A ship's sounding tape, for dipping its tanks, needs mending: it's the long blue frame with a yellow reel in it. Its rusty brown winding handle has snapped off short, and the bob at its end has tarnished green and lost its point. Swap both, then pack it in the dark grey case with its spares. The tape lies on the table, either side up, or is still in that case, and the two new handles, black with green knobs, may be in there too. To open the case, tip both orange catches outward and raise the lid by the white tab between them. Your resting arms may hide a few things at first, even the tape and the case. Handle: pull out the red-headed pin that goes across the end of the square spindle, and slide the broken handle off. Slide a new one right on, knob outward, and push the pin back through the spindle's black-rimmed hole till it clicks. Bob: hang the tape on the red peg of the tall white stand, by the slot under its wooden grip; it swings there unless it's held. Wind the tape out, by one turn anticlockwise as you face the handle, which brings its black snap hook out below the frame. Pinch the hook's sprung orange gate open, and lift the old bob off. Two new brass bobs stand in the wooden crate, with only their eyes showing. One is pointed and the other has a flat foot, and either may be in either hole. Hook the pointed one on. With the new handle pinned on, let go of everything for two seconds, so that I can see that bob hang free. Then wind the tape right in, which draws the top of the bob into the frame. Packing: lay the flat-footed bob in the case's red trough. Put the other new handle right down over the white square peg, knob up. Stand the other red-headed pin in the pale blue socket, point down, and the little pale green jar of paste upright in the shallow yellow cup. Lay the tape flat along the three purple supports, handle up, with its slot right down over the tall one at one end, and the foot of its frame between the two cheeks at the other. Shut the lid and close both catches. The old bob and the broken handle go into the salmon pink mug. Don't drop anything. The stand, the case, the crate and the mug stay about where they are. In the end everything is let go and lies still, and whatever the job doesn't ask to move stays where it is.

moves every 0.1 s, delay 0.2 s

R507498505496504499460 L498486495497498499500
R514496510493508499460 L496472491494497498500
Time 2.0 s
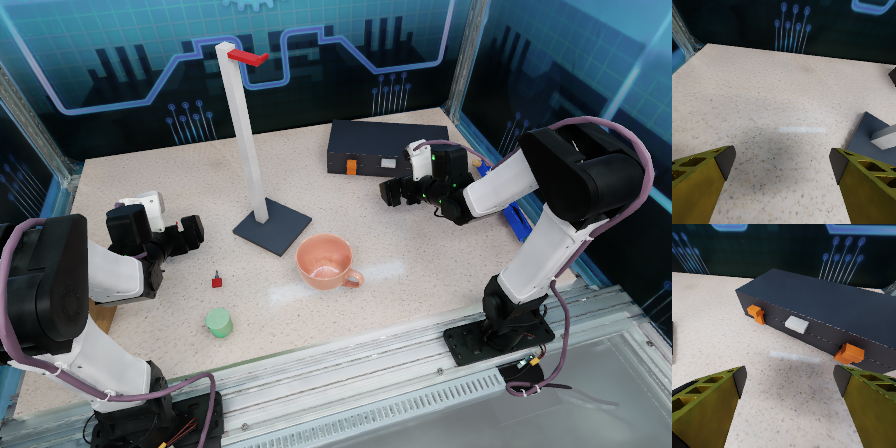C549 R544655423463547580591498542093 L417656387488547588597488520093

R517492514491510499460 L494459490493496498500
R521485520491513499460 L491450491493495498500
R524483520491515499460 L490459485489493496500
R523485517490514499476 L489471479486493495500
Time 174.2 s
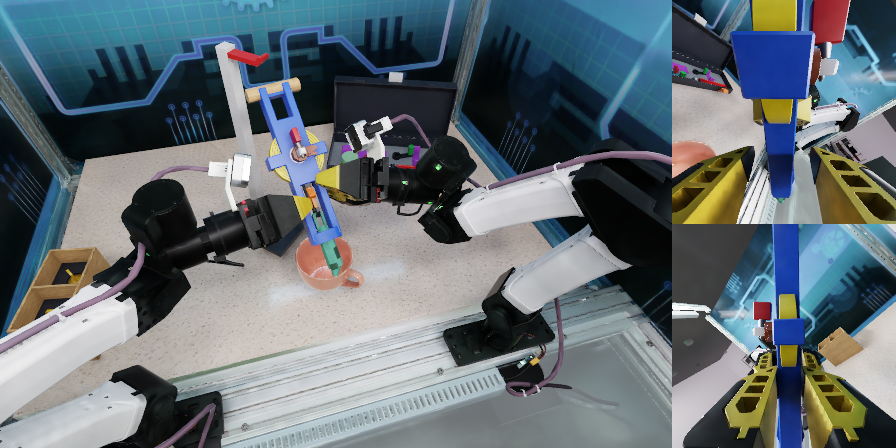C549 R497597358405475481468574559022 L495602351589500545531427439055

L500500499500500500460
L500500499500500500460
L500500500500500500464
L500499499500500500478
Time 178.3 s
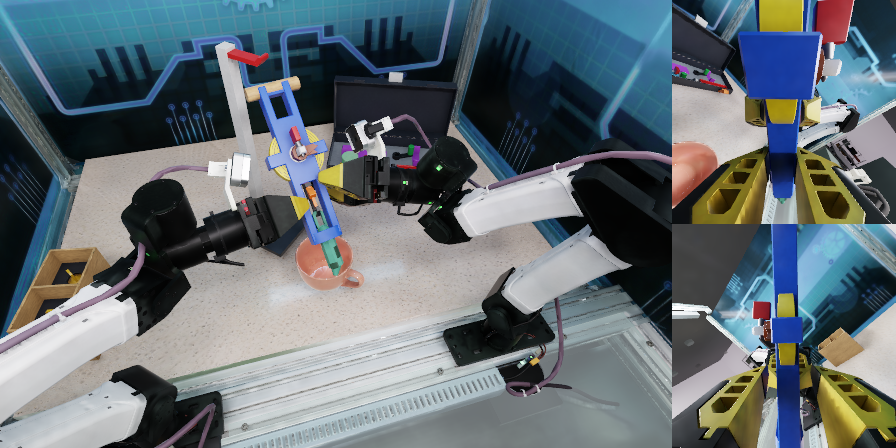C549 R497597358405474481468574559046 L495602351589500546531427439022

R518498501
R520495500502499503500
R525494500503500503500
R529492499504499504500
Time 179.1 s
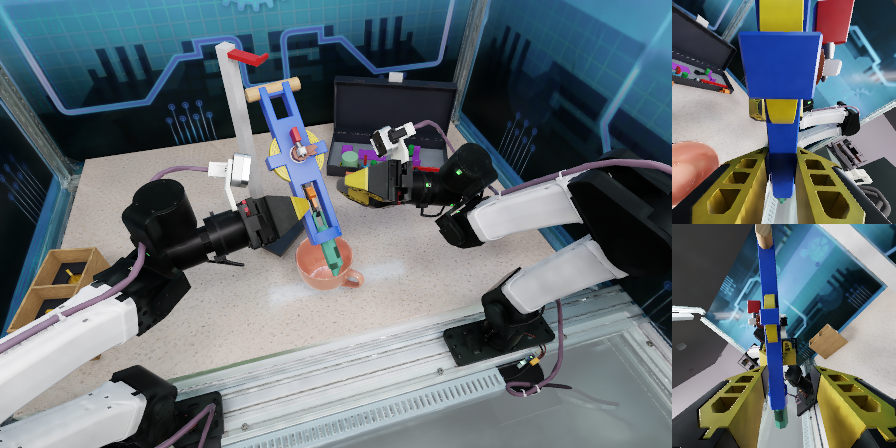C549 R508602363404478485473575560046 L495603351588501547533428439022

R505490517518516491500 L499494534519485515490
R504489522518518490500 L498486535522484514490
R504490525518521490500 L498482535524484514490
R505491526517522490500 L497480535524484514490
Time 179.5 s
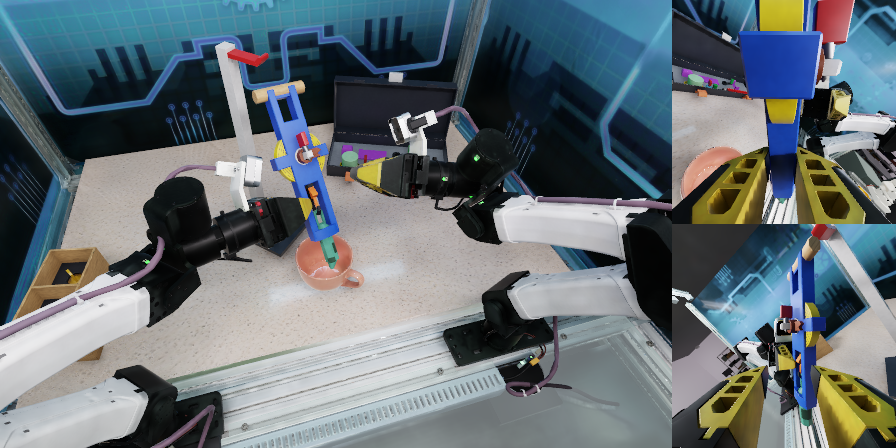C549 R512597363402484491482563576046 L495609359582509557550440438022

R506490526518522490500 L497477536525485513490
R507488526519522490500 L497473537526485513490
R508486525520523491500 L498469537528485512490
R509484524521523491500 L499466536529485511490
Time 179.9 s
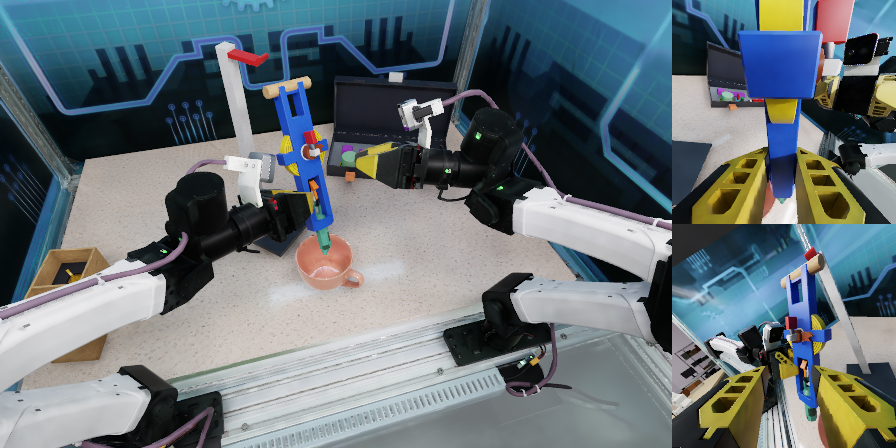C549 R513595368400493505501550586046 L494613368571516568567458439022

R510482523522523491500 L499464534528486510490
R510479522522522492500 L498463532527487509490
R510477520522521492500 L498461528525488507490
R511476519522521492500 L498460525524490505490
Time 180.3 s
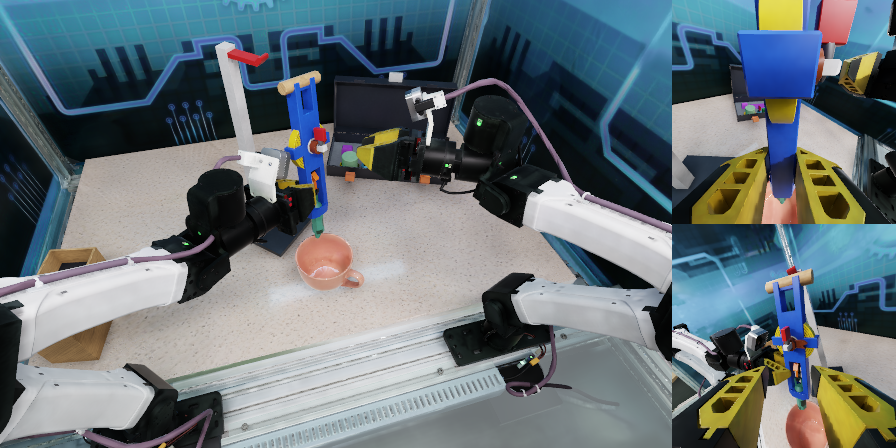C549 R515595375403501524523534591046 L494616377560516578579480443022

R511475516521519494500 L497460522521492502490
R511474514519516495500 L494461521519493501490
R508474510516514497500 L490462519516495499490
R505471508515512499500 L488463517514497497490
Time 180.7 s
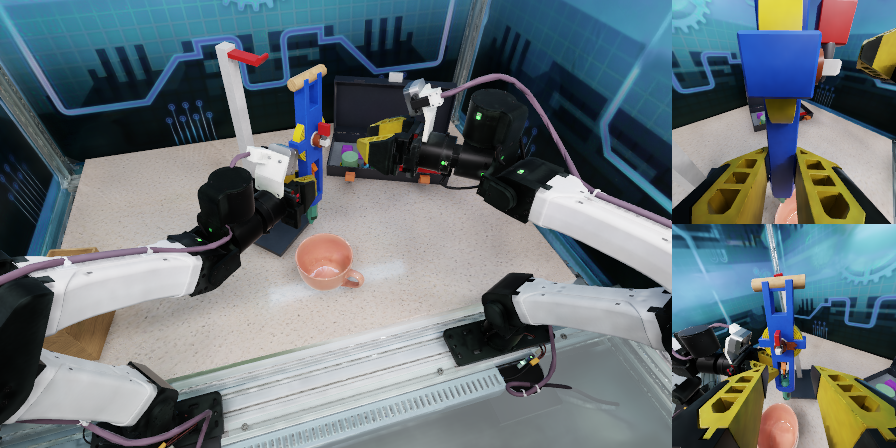C549 R516594380408505540540515590046 L493615382553512584585495447022

R496470502512508501500 L484464518512497496490
R490468499509507502500 L485465517511499496490
R484467498507505503500 L493467512510501496490
R485468499506505504500 L500467508510503496490
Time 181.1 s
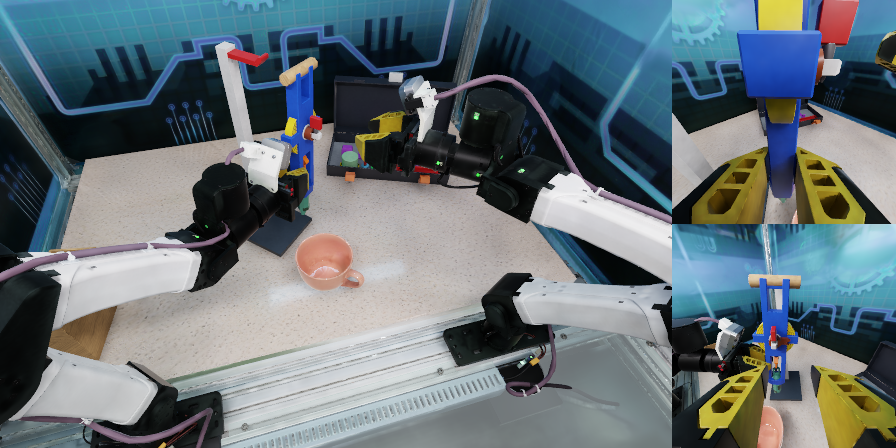C549 R515592381412505547547504588046 L488614386548509587588499452022

R492472502505506504500 L505468505510504496490
R494472503505506505500 L505469505510503496490
R495470504505505506500 L504469505510502496490
R494471504505504506500 L503469506510502497490
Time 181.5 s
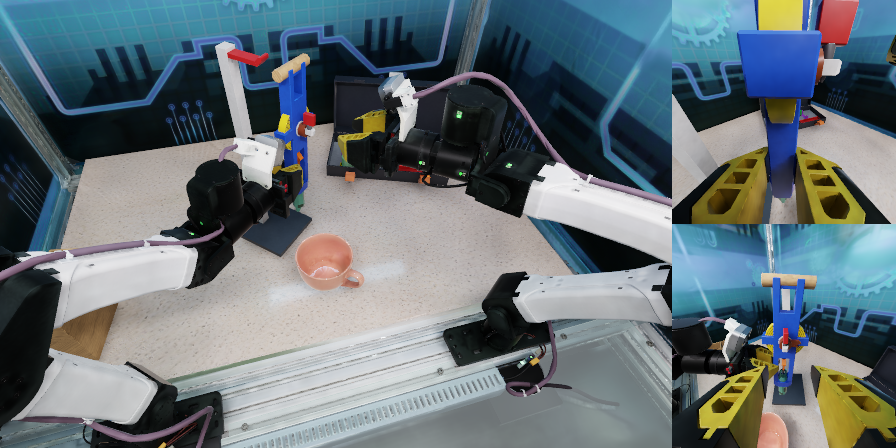C549 R508591380413507548548502588046 L486614387548509587588498452022

R497470504506503506500 L502471505509502497490
R497468503506503507500 L501478503507501497490
R496466502507502508500 L501490501504501499490
R494466502506502508500
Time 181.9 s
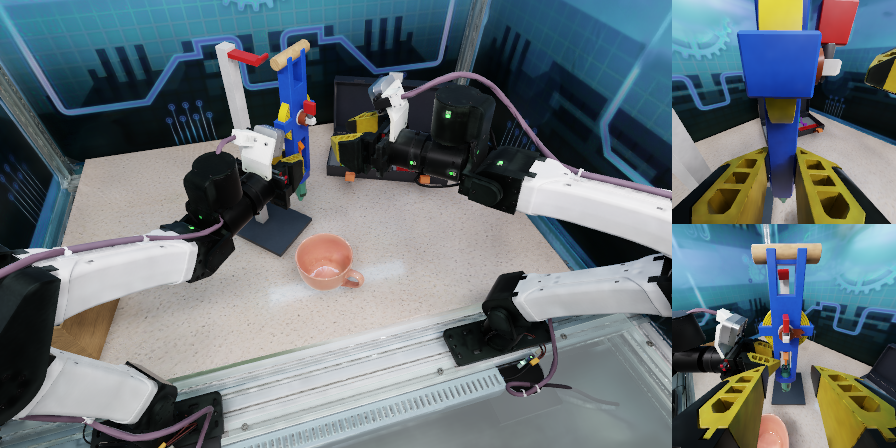C549 R506592381413509549549502587046 L487607389550502587587500450022

R494466502507502509500 L500506500
R496463502507502509500 L499506500
R499462501507502510500 L499506500
R501461501507502510500 L499505500
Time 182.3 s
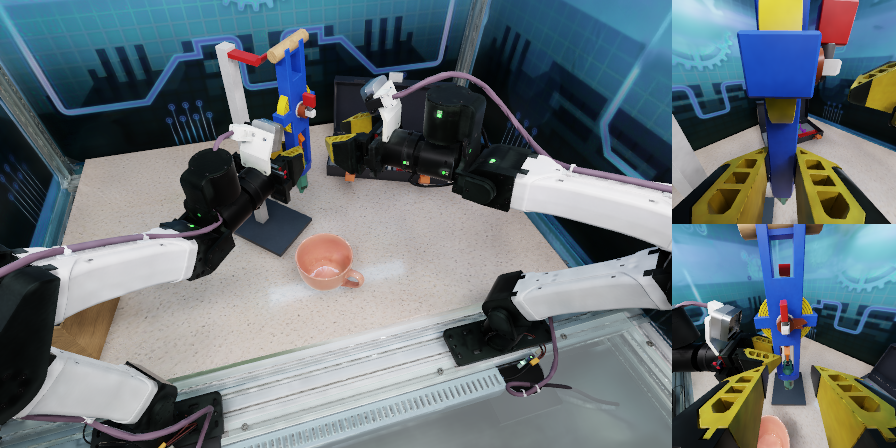C549 R504593381414511549550502587046 L487604389551498586586500449022

R502463500507502510500 L499505500
R502463500507502510500 L499505500
R502463500507502510500 L499505500
R502467500506501509500 L499505500
